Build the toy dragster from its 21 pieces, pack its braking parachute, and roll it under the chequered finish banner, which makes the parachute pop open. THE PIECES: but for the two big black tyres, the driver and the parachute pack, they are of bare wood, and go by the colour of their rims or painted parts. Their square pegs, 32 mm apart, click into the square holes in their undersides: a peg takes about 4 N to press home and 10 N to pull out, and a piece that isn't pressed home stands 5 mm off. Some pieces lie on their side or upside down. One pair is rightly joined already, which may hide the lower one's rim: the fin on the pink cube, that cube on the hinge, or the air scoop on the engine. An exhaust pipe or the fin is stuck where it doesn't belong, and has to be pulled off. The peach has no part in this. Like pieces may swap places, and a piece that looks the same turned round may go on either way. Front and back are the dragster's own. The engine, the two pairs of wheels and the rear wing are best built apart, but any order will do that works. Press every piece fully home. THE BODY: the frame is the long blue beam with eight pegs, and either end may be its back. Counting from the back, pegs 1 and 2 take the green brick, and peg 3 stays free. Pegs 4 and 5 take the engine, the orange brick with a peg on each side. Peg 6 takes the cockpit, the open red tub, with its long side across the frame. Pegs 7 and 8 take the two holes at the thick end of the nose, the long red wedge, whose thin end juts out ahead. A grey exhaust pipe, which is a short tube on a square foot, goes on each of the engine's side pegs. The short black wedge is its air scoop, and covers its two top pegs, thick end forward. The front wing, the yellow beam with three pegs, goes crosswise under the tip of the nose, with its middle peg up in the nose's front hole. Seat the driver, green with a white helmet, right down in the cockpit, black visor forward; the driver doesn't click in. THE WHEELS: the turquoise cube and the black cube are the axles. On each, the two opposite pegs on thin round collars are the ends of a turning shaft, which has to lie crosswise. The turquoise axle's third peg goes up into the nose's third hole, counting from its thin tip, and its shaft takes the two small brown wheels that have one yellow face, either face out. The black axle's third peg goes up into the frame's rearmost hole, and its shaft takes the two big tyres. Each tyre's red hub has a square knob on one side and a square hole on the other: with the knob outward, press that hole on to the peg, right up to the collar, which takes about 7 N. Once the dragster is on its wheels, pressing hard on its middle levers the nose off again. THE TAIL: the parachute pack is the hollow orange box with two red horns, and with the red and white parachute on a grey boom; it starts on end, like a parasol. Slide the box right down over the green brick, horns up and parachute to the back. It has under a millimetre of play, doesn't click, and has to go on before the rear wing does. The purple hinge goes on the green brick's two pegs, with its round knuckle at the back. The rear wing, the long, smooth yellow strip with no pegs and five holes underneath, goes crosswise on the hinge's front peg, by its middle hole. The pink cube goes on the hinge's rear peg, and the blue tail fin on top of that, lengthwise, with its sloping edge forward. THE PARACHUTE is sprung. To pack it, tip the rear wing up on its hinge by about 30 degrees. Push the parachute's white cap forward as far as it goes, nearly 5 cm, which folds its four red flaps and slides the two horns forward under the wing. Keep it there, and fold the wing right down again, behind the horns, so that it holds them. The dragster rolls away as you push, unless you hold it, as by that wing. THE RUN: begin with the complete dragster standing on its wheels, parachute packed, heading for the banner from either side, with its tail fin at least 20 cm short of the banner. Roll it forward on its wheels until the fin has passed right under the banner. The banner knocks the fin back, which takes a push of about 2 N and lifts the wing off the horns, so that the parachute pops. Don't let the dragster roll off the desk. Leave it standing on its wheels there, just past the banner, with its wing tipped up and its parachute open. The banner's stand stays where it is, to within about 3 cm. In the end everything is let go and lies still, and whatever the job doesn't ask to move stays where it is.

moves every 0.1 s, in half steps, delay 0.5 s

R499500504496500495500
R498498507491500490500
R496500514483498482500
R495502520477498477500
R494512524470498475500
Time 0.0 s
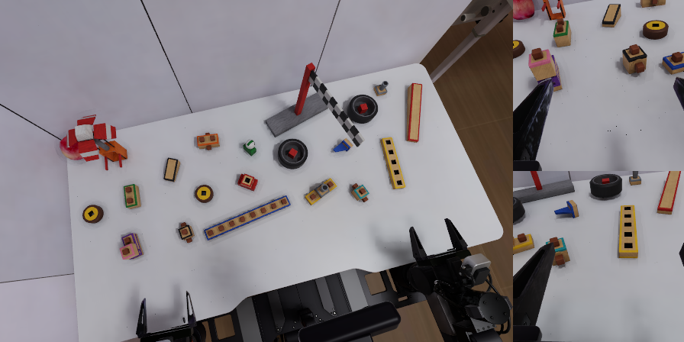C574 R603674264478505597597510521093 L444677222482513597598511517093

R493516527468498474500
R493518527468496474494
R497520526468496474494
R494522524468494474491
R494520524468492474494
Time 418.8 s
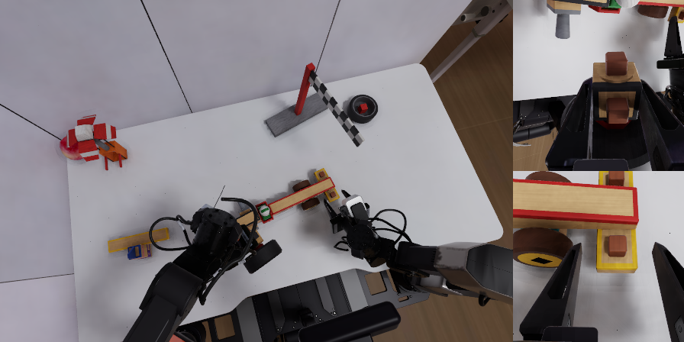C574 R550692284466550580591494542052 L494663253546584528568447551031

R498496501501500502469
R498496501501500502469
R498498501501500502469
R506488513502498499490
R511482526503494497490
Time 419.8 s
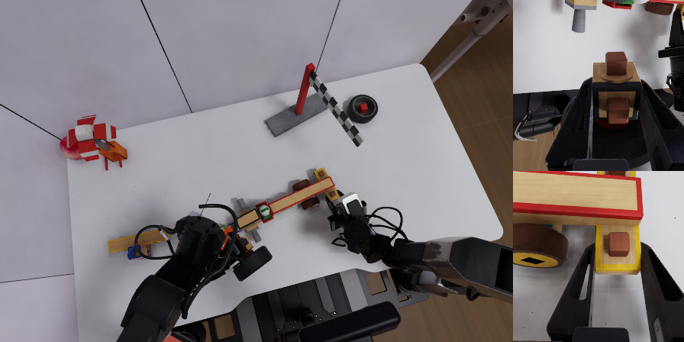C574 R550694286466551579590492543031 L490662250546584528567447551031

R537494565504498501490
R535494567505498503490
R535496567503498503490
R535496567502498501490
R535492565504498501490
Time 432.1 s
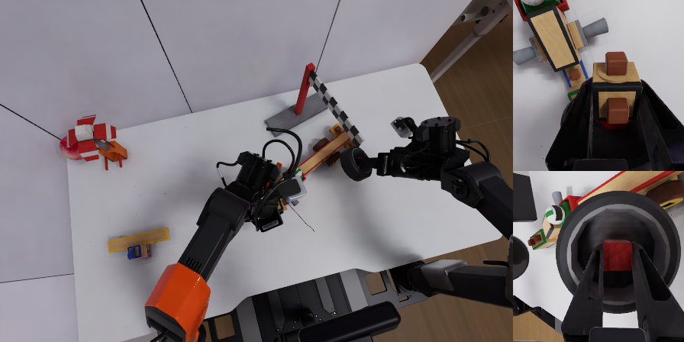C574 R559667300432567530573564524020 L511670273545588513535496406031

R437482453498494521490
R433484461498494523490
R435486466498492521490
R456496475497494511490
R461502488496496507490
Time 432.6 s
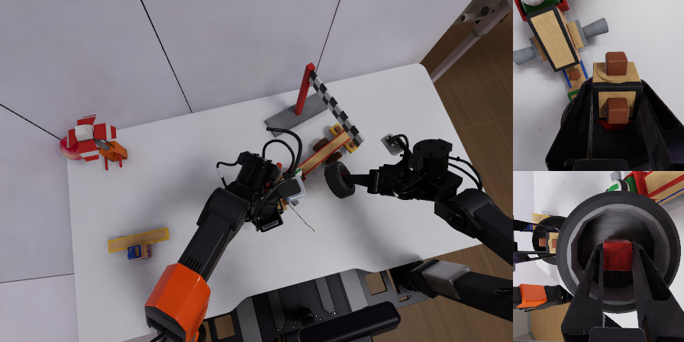C574 R546661288419552525558579521020 L511670273545588513535496406031

R462502496496498509490
R464504498498498507490
R470506496497498505490
R474504497
R484502500
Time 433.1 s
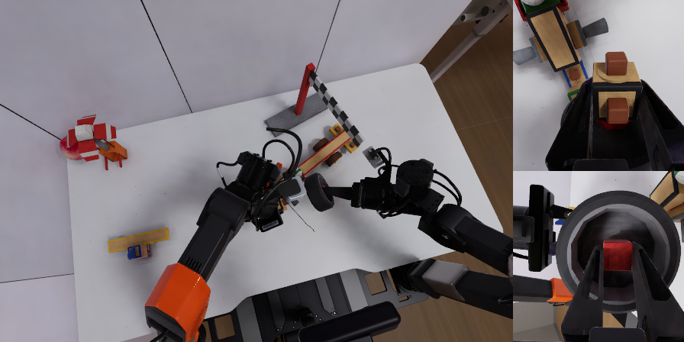C574 R533658281411539521544588521020 L511670273545588513535496406031

R487504499
R485502498
R484504496
R484506494
R487506497
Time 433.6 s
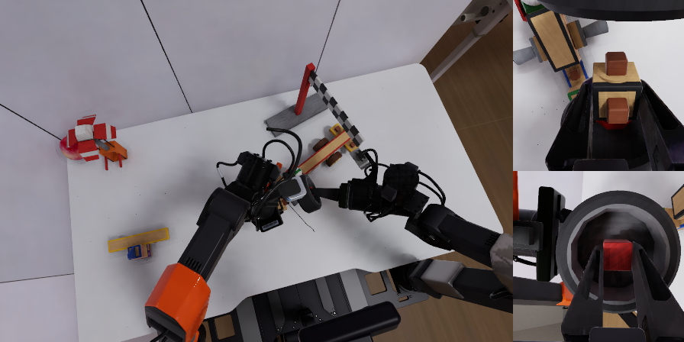C574 R527658280409535520539590519020 L511670273545588513535496406031

R491504498
R496502501
hold
hold
hold
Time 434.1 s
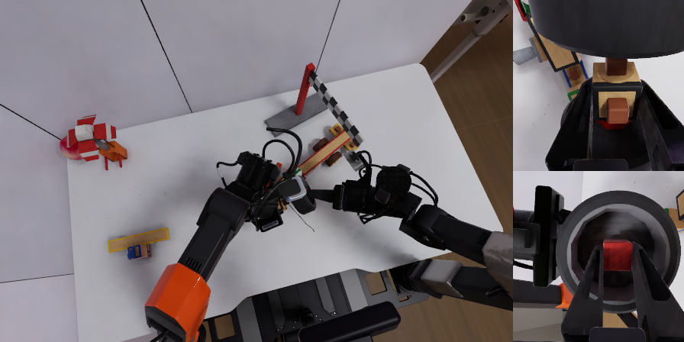C574 R524659279408535520539590520020 L511670273545588513535496406031

R496504499499502502490
R496512499497502503490
R497512497
R496510499
R493504498
R491504498
R493504496
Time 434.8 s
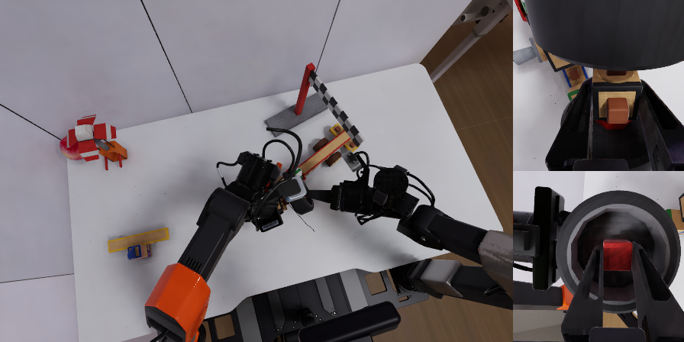C574 R523659279408534520538591519020 L511670273545588513535496406031

R493504498
R493504498
R493504498
R493504496
R495502497
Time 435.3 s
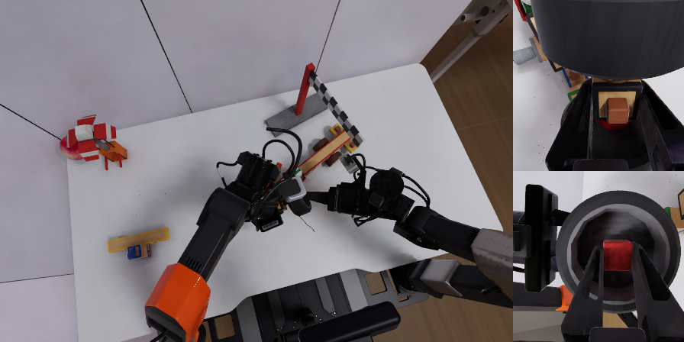C574 R522661279408534520538591518020 L511670273545588513535496406031

R495502497
hold
hold
R498498501495502497490 L504498501
R498498501493502496490 L510494499503502497490
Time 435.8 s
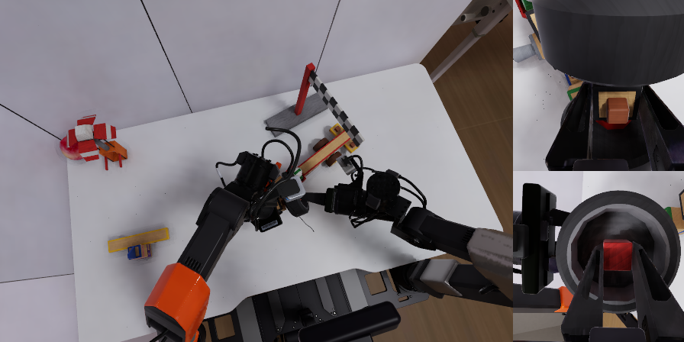C574 R520662278408534520538591518020 L511670273545589513536496407031

R497500497495500495490 L513492501
R495502495 L513490501503504495490
R494504493 L515488500505504495490
R492506492498496499490 L517486501505504495490
R490508488 L519484501504504493490
R490510486498494499490 L521484500506504492490
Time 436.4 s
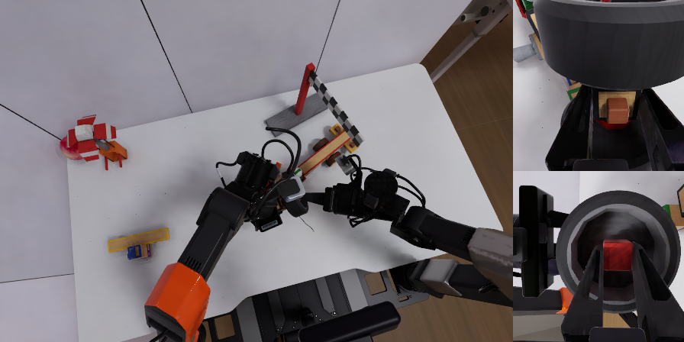C574 R520662278409537520540590515020 L511671273544589513536496407031

R490512488498496499490 L517486501506504492490
R490512486498496499490 L519482503506504492490
R490514486495494497490 L519482503506504492490
R489514484495494497490 L522482504506504492490
R489514484498492494490 L522482504506504492490
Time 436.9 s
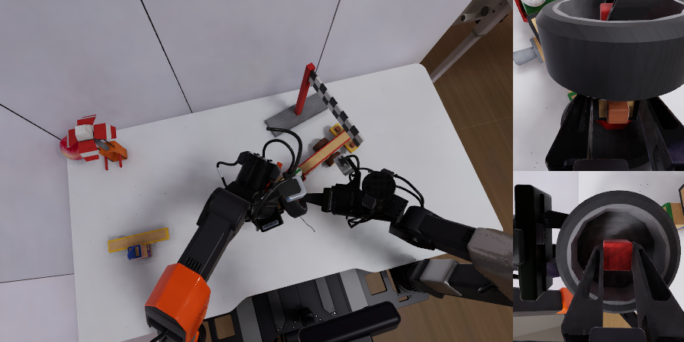C574 R519663278409538520541590514020 L511670273545588513535496406031

R490512486502492491490 L522480504508504492490
R490510488496490495490 L522480506507506490490
R493512490489490499490 L524480506507506490490
R492514488490492503490 L524480506507504490490
R492512486493498506490 L524480506507504490490
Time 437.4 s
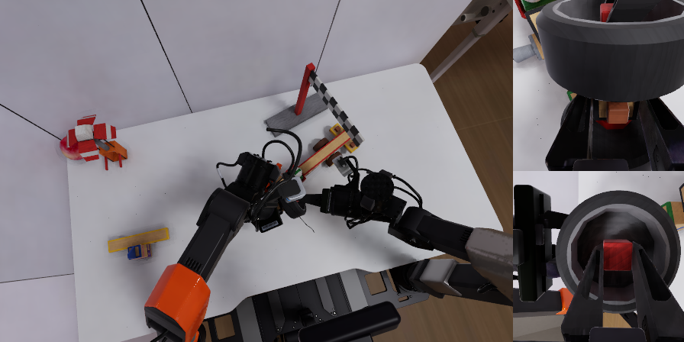C574 R519663277410538520541590514020 L511670273544589513535496407031

R494512485501498502490 L524480506507504490490
R493512483505498496490 L524480506507506490490
R494510487501496496490 L526478505507506490490
R495508489497492497490 L526478505507504490490
R495508489495492497490 L526478505507504490490
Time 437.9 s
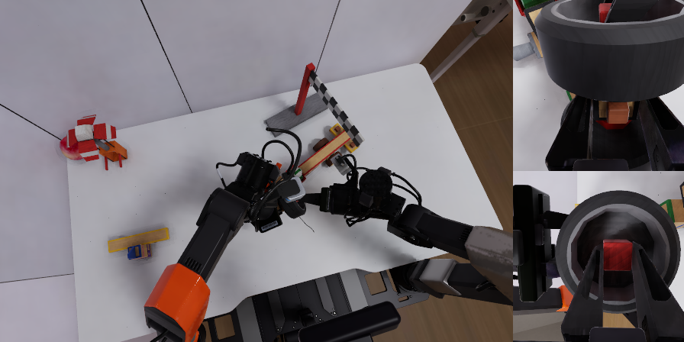C574 R518663277409538518540591513020 L510670273544589513536496407031

R495508489497494497490 L526478505509506489490
R495510489497494497490 L524478506509506489490
R495510489498494499490 L524478506507506490490
R495510489498494499490 L524478506507506490490
R495510489498494499490 L524478506507506490490
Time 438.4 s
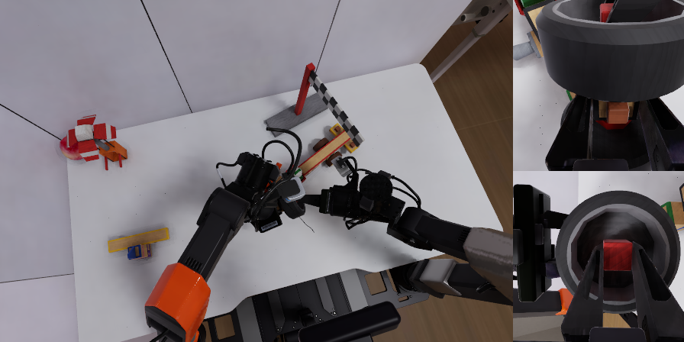C574 R518663277409537520540590514020 L510671273544589513536496407031

R495510489497494497490 L524478506507504490490
R494510487497494497490 L526480505507504490490
R495510489498494499490 L524480506507506490490
R495510489498494499490 L524480506509506489490
R494510487498494499490 L526478505507506490490
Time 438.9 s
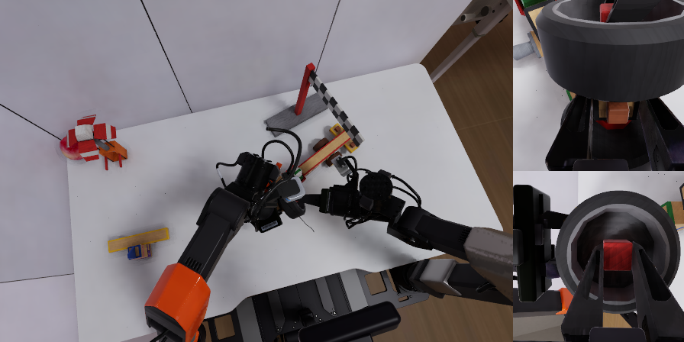C574 R518663277409538519541590514020 L510671273544589513536496407031

R494510487498494499490 L524478506507506490490
R494510487497494497490 L524478506507506490490
R494510487497494497490 L524480506507504490490
R494510487498494499490 L524480506507504490490
R494510487498494499490 L526478505507506490490
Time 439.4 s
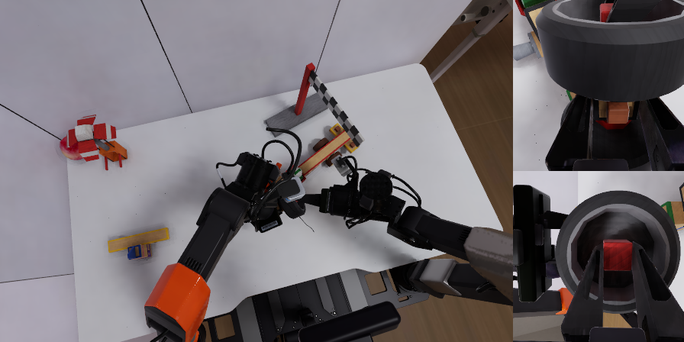C574 R518663277409538519541590514020 L510671273544589513536496407031

R494510487497494497490 L524478506509506489490
R496504493498496499490 L516484506506504492490
R497500497501498502490 L510490506505502495490
R498496501501500504490 L505492505503500497490
R499494502 L501496504501500498490
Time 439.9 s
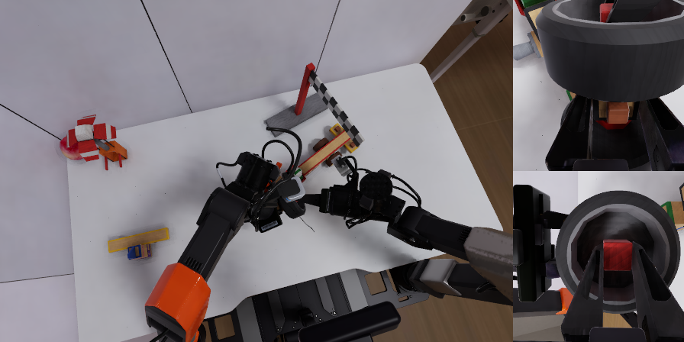C574 R518663277409538519541590514020 L510671273544589513536496407031

R499492504501502504490 L497500503500500500490
R500490506 L495502504
R506488507
R510488506
R508490506
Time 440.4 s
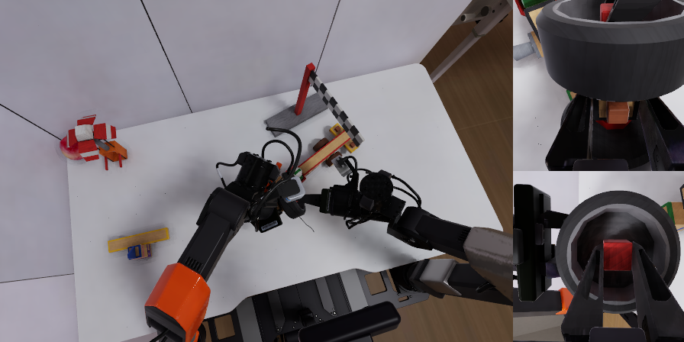C574 R518663277409537520540591514020 L510671273544589513536496407031

R505490505
R505492505
R505492505
R505492505
R505492503
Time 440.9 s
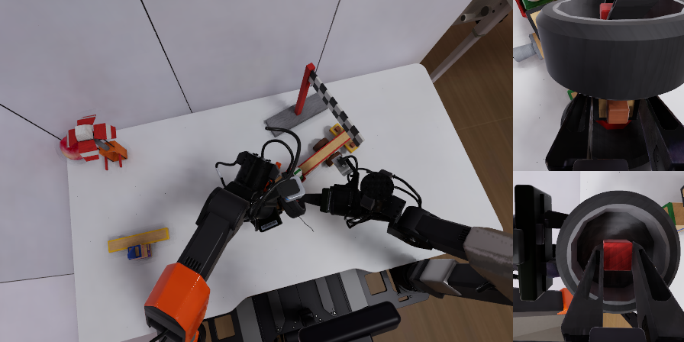C574 R519663278409536520539591514020 L510670273545589513535496407031

R503494503
R502494501 L496502501
R501494502 L496502499
R501496502 L496502499
L496502499
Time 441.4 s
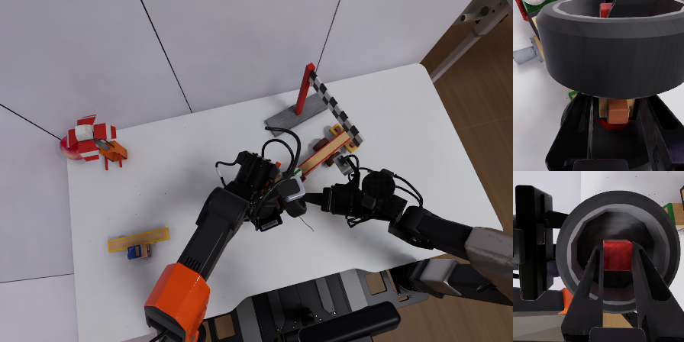C574 R519663278409536520539591514020 L511670274545588513535496406031

hold
hold
hold
hold
hold
R496500495 L506498498
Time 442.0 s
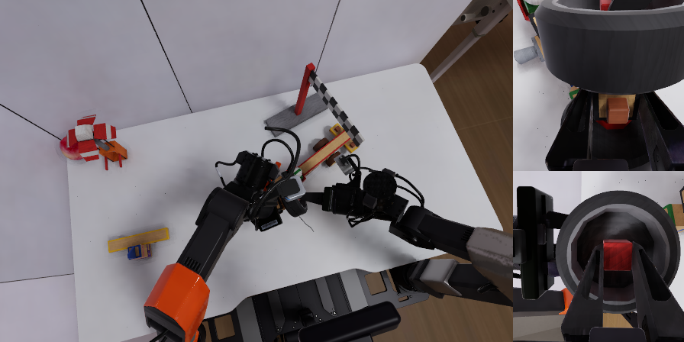C574 R519662278409536520539591513020 L511670274545588514535496406031

R493504491500496500490 L512494499501502498490
R493506490498496499490 L514490498503504495490
R490510488 L521488500504504493490
R490512486 L521486500504504493490
R487514485497494497490 L523486502506504492490
R487516483495494497490 L523486502506506492490
R487518483495494497490 L526484503506506490490
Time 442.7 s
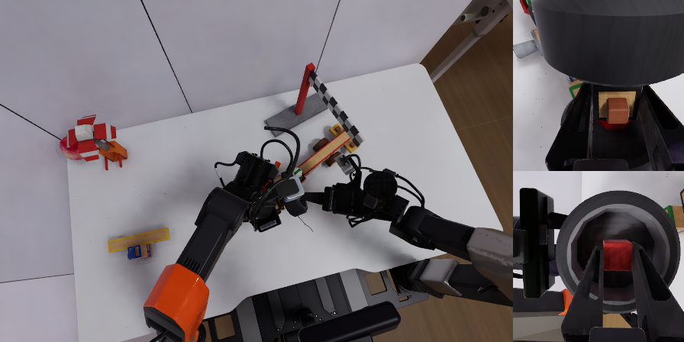C574 R520662278409536521539591514020 L510670273543589514536497407031

R486518481495494497490 L530482504507506490490
R486518479495492495490 L530480504507506490490
R486516479498490494490 L530480504507506490490
R486516481502490491490 L530480504507506490490
R487516483494490493490 L531480506507506490490
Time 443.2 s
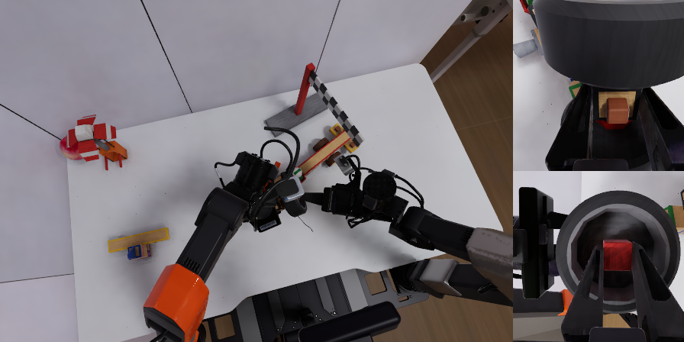C574 R519662278409536521539591514020 L509670273543589514536497407031

R489518484484490496490 L533480505507506490490
R489520482486492502490 L533480505509506487490
R491522484491498505490 L522486504506504492490
R488520480498496501490 L519490501504506493490
R488520478503496495490 L519488501504506493490
